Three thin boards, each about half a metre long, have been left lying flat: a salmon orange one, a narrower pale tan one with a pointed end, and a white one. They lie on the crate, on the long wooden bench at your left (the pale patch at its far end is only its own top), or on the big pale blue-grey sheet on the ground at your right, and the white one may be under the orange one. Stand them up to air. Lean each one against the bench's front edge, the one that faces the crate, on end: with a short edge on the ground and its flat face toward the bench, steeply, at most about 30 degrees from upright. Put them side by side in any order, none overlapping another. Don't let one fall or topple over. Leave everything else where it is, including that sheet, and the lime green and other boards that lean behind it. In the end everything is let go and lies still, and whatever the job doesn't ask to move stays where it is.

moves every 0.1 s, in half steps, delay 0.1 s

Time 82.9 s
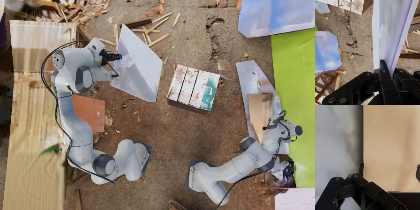C584 R714937238488599500401488509080e632803203 L439741336542585532410541511007e412733204

R452498504501508506500 L433532500497498507493
R452498504501508506500 L434534504499498506493
R450498504499508506500 L433536509501498506493
R448498504499508506500 L423544514501498506493
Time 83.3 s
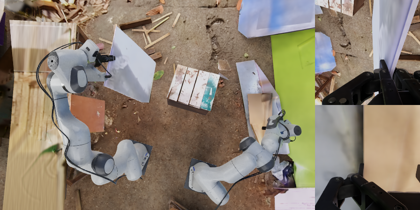C584 R712937238488599501401488511080e631801204 L428748336540586532408539510007e410733203

R452496504499506506500 L437534510
R452496504501508506500 L433534511501498504493
R452498504501508506500 L431536513503498504493
R450498504501508506500 L424542516503498506493
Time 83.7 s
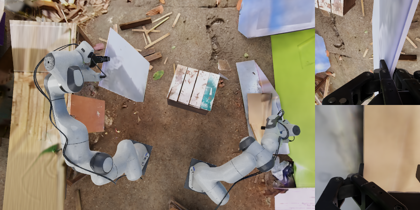C584 R711937238488599501401488512080e630800204 L419754338538587532407537509007e409734203

R452496504499508506500 L439532514
R450496506499508508500 L439534514501500504493
R450498506499508506500 L436534516503500504493
R448498506501508506500 L428540520503498506493
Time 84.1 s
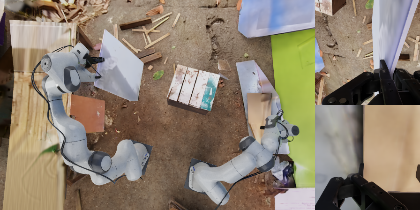C584 R709937238488599501402488514080e630799205 L409762339535588533406534508007e407734203

R452496504501506506500 L442528515
R450496504501506506500 L440530516503498504493
R448496504499508508500 L436532518503500506493
R448496506499508506500 L425540522503498506493
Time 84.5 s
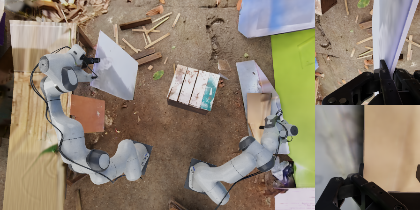C584 R708938239488599502402488515080e629798205 L401769341533588534406532507007e405736204

R452496506499506506500 L440528518
R450498506501506506500 L438530518503498504493
R450498506501508506500 L432530519503498506493
R448498506501508506500 L421536523503498508493
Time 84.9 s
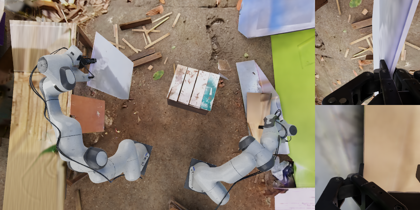C584 R706938239488599502402488517080e629797206 L392776343530589535405530507007e402738206

R450496504499508506500 L436524518503498506493
R450496504499506506500 L434526519505498505493
R448496504499508506500 L428528520505498505493
R448496506501508506500 L417536523505498507493
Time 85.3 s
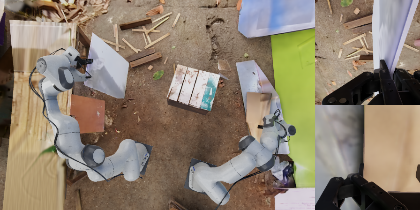C584 R704938240488599503402488518080e628796206 L384784346528589536404528506007e398740207

R452496506501506506500 L430524519503498508493
R450496506501506506500 L430524521503498508493
R450496506501508506500 L427524522503498508493
R448496506501508506500 L415528524506496509493
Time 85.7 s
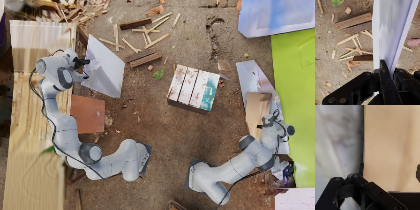C584 R702938240488599503403488520080e628795207 L376793348525590536403525506007e394743209

R450496506499506506500 L424514520505496507493
R450496504499506506500 L420516521505496507493
R450496506499508506500 L417518523504496510493
R448496506501508506500 L407526527504496512493
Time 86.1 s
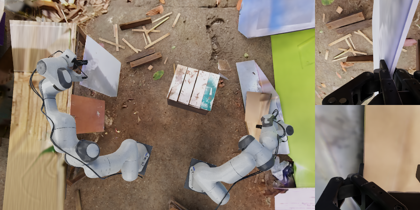C584 R701938240488599503403488522080e627794207 L367802351522590537403522505007e390747212

R452496506501506506500 L421512523504496510493e474530524
R450496504501506506500 L421514523506496509493
R450496504499508506500 L415518524506496509493
R448496506499508506500 L405526525506494511493
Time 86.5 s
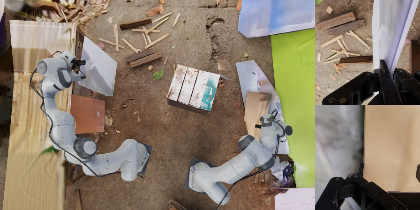C584 R699939241488599504404488523080e627793207 L361809353520591538402519505007e386751214

R450496506499506506500 L416514521504496510493
R450496506501506506500 L420512521504496510493
R452496506501506506500 L424504520504496510493
R454494503501506506500 L424500518504494512493
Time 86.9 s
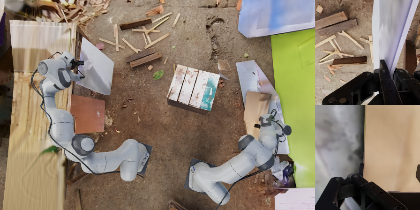C584 R698939241488599504404488525080e626793208 L354818355518591539402517504007e383755217

R454494503499506506500 L428494516504496512493
R456494503499506506500 L431488511504496512493
R456494505499504506500 L435482508504496510493
R458494505501504506500 L436478508504496510493
